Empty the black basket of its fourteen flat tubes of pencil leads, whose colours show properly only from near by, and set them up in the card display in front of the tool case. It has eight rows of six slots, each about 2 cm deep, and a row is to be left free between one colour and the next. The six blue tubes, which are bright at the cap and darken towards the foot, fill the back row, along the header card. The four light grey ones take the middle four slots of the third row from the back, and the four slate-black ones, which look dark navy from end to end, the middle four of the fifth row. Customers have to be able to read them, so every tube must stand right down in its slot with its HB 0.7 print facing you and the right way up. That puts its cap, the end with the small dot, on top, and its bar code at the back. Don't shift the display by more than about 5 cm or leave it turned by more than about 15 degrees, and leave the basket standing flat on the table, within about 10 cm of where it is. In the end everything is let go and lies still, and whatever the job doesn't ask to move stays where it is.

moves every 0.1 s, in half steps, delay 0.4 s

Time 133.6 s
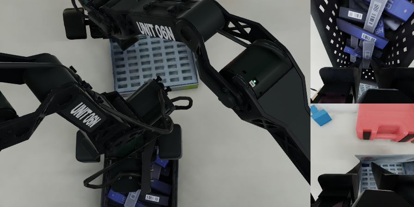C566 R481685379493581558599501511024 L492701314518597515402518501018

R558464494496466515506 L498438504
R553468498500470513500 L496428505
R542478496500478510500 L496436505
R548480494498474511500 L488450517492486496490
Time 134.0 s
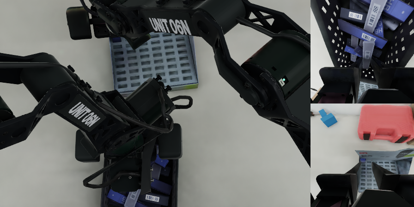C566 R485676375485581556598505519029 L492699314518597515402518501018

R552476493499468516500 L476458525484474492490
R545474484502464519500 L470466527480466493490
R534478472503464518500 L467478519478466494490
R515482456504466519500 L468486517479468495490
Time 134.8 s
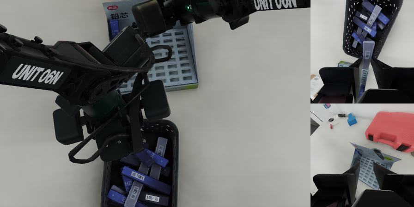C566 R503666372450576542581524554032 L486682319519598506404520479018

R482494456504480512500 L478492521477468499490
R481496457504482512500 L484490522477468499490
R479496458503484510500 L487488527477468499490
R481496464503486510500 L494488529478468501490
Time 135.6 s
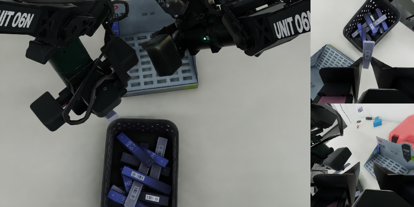C566 R497662352423560523551535578032 L476678327524596485427507432018

R492498476503488510500 L508490531479472505490
R495496486502492506500 L506494518487484502490
R502498489501496502500 L507494520490486503490
R504496489 L507496520488484504490
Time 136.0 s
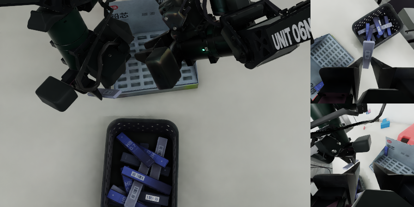C566 R494662347418554518542537583032 L477676334526594476444494417018

R506498491501498502500 L506494518490486503490
R502498496 L504496512490486503490
L504496512492488503490
L504494515491488504490
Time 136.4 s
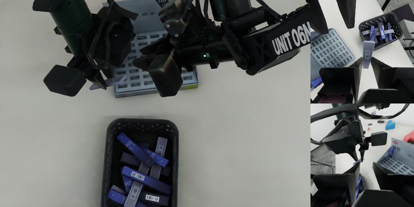C566 R494661344415550514536537586032 L478675338527591470455484412018

L503496510492492503490
L502496509494492502490
L499496508492490503490
L498494511492490503490
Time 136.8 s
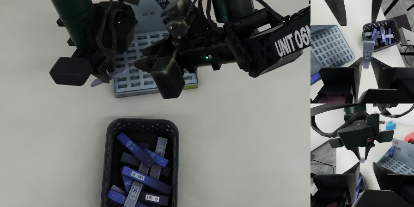C566 R494661343414550514535537586032 L479675341528590466465477409018

L499496506496494501490
hold
hold
hold
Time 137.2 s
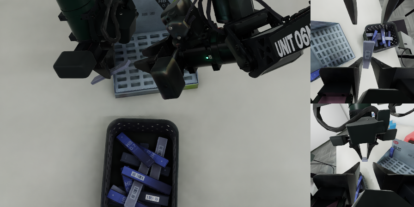C566 R494661343414550514535537586032 L479674342528589464470472409018

hold
R488506501
R480514503
R475516503502498499500
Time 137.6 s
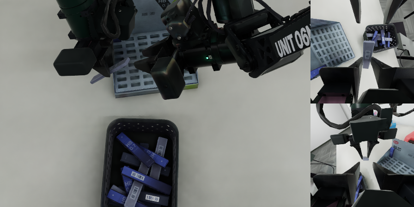C566 R494661343414550514535537586032 L479674343528588462472470409018

R477516502
R480512503
R484512502
R490506503500500500467
R494504502500500500467
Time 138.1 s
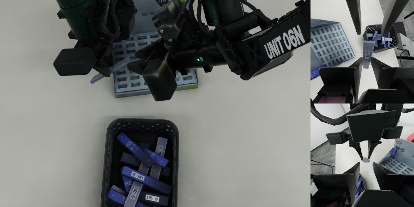C566 R490663343414550514535536587032 L479674343528588462472470409018

R496502501500500500480 L501500502500500500516
R497502500500500500483 L500500500500500500516
R499500498500500500483 L501498502500500500514
R500500500500500500483 L497498500
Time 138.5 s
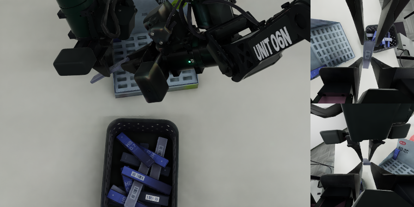C566 R488665344415550513534535587019 L479674343528588462472470409018

L496486505
L491476512
R508500514495506496490 L492478489502490506500
R517504527490510493490 L493486463502480513500
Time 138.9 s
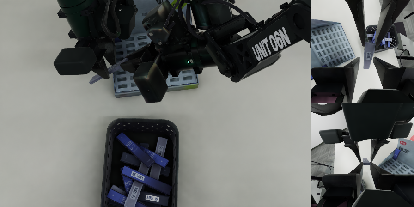C566 R487665344415550513534535587017 L479673343529588463472470409032

R528504541487516490490 L493504440500472517500
R533504545488516487490 L491514434500470517500
R524502532490512490490 L492516449500478513500
R528502534493512490490 L493518450501478512500
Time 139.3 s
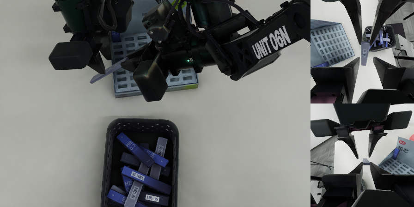C566 R488665345416552514537537586017 L478669342528589464477470408032

R531500539490514490490 L487518442504472515500
R524502529491510492490 L491516457504478512500
R525502531491512492490 L491516457503478510500
R529504536490514490490 L489520446502472513500
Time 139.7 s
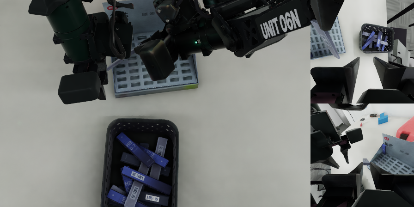C566 R494666352421559518548540578017 L477671331524592469497469405032

R535504544488520487490 L490524436502464516500
R532502546488522487490 L492522439505462516500
R521506539486524485490 L495522444506462515500
R517508540485526484490 L502520449506462515500
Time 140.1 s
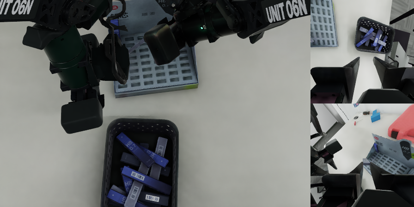C566 R499666359427565520556541572017 L475674321521594474515471405032

R501510529485530484490 L511516457505460514500
R490508520486530485490 L514514462507460512500
R478512507488530484490 L521512472508460511500
R470512503488528484490 L527512475507460512500
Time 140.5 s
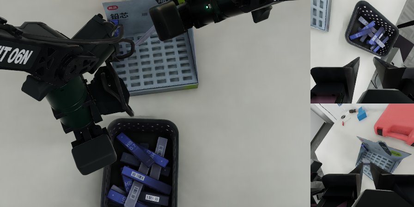C566 R505667368437574525571540558017 L474678308515597482542477412032

R469514498489528486490 L535510487507460510500
R468512497492526489490 L537510490509462508500
R471514494493524490490 L536508495509464508500
R475514496494524489490 L536506498508466507500
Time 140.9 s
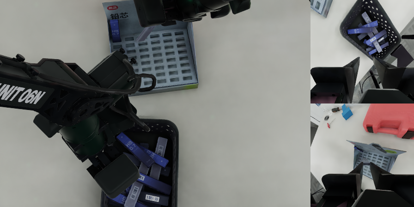C566 R503669371452583529585536539017 L478681301511599491565486426032

R486510498497514492490 L521504502505480504500
R492510503498508497490 L517504502505482504500
R498514507498506497490 L517504502505480504500
R496512505498506497490 L518504504506482501500
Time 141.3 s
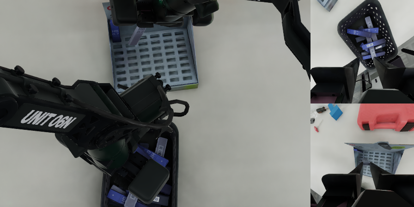C566 R497671370463587531592530523017 L484683299506600498581494442032

R498512504 L513504500504484502500
R498510504 L510506503505484504500
R497510502 L512504503505484504500
R498508501 L510502503504488502500
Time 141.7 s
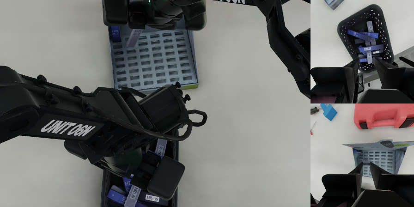C566 R495674371470590532595527514017 L489683299503600503590498456032

R498510501 L506504501504488502500
R498510501 L504510499504486502500
R498510501 L506510501503488500500
R499506498 L504506502503494500500
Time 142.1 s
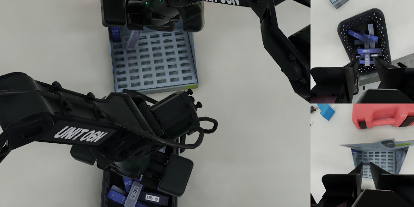C566 R494676371471590532596526513017 L492684300501600506594501466032

hold
hold
hold
hold
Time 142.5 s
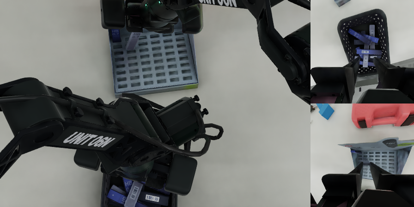C566 R494678371471590532596526513017 L492686300500600509596503473032

hold
R500502497 L503504508496484498500
R501508492501500502490 L505510514492468496500
R500508493 L509510518491460494500
R500506497 L506510515491460494500
R500506500 L508508517491460494500
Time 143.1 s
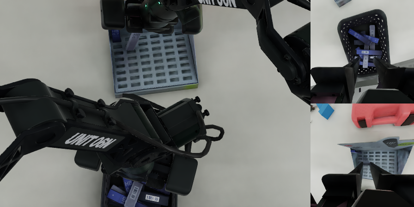C566 R494678371471590532596526514017 L493686300499600509597503474032

R497506500 L506510515491460494500
R500506500 L506510515489460496500
R500504500 L505510514490462497500
R498504501 L505510514490460497500
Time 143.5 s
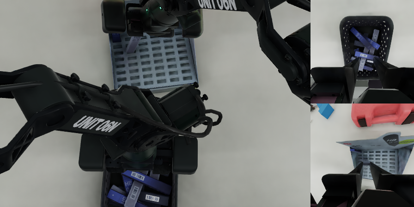C566 R494679370470590533595527514017 L494688303501600504600499500032

R498506501 L506510511489460498500
R500504503 L506512511489460498500
R502502503 L507510510489462498500
R504506499 L504512509490462500500
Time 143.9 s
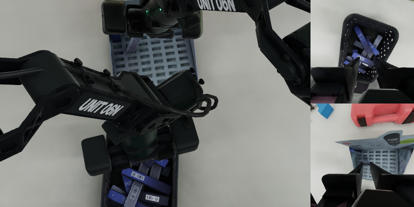C566 R494680370470590533595527514017 L495690306503600498596498527032

R506506501 L503512508488462501500
R507506500 L503516508491468502500
R509506498 L504522505493476500500
R502506499500500493490 L501526502497488500500
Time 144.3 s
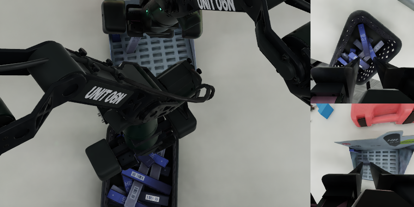C566 R494681371470589533595527514017 L496692308505600492585500552032

R496506498499500486490 L501526502
R496506498499500488490 L502518499
R494510499498500487490 L500514497
R492512499496500485490 L502510499
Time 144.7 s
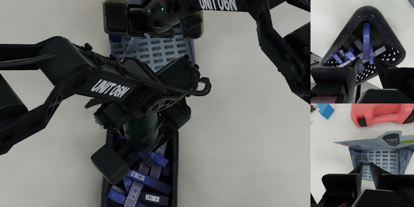C566 R495681371469589533595528514017 L496696310506599488573504568032

R489510498498502484490 L501510502
R492512496499502486490 L500510500
R496514495498500491490 L500506500
R501514494 L500508497
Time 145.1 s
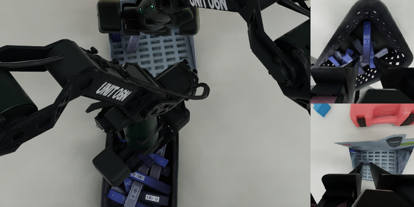C566 R493680372477591533597520514017 L496700310507599488572504569032

R504514495 L502508499
R505516494 L500510500
R502514493 L501506502500500500468
R504514492 L500504500498500501468
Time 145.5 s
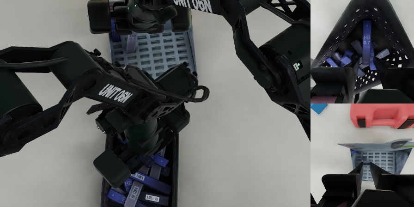C566 R491680372484593534598512514017 L496702310507599488573503569032

R502512493 L498504497498500501480
R502514493 L498502497500500500483
R502514493 L498502497500498500483
R502516493 L496504495498500501483
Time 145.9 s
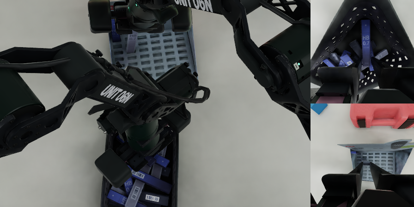C566 R491680372483592534598513513017 L497702310507599488573503569020

R502512493 L496504495
R504514492
R502514493 L497502500
R502512493
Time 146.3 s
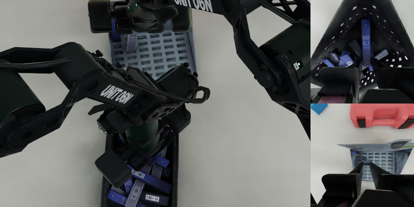C566 R491680372483592534598513513017 L497703310508599489572502569018

R502514493
R502514493
R502512493
R505514494
R504514495
R502512493
R502512493
R504514492
R505514494
R502514493
R505502494498500504490
R508492494500500510490
R514490495502500513490
R512492496504500515490
R511490502506500515490
R508492501506498515490
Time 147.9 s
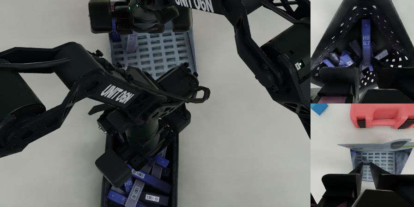C566 R492680372482592534598514513017 L497703310507599488572503569018

R504494502504498509490
hold
hold
L498502497
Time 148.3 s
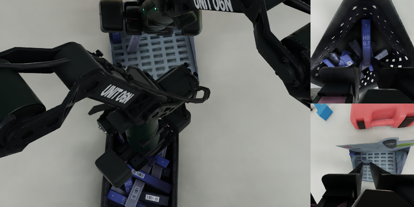C566 R494679371474590536597523513017 L497703310507599488572503569018

hold
hold
L496502498
L498502497
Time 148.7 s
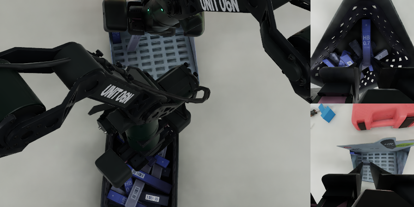C566 R495678371470588537595526514017 L497703310507599488572503569018

L496502498
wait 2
R501502494
R500500487503500500490
R502504489 L498502497
R501506494
R500506500
R502508499
R502510499
R502510499
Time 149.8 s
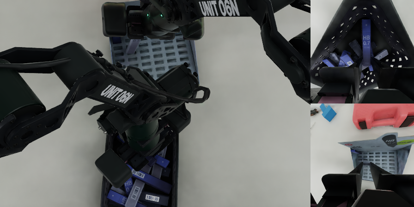C566 R495678370470587538595526515017 L497703310507599488572503569018

R500508500
R502506499
R501508502
R501506502
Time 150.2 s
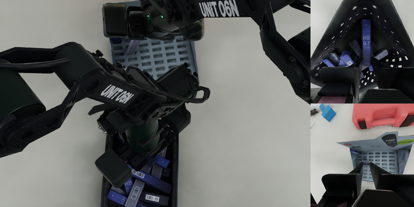C566 R495679370470587538595526515017 L497703310507599488572503569018

R501506502
R502504503 L496502498
R506506501
R507504500
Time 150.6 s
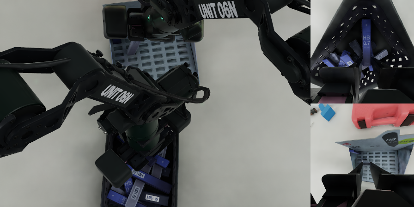C566 R495681370470587538595526515017 L497703310507599488572503569018

R509504498
R508506497
R499506498498500494490 L498502497
R493504500499502488490
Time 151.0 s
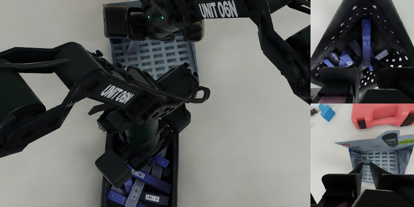C566 R495681370469587538595527515017 L497703310508599488572503569018

R490504500499502486490
R490506500500502487490
R490506500500500487490
R489506498499500488490
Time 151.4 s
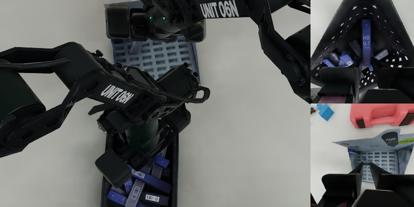C566 R496681370472588538596525514017 L497703310508599488572503569018

R492506499499500488490
R496502501500502493490
hold
hold
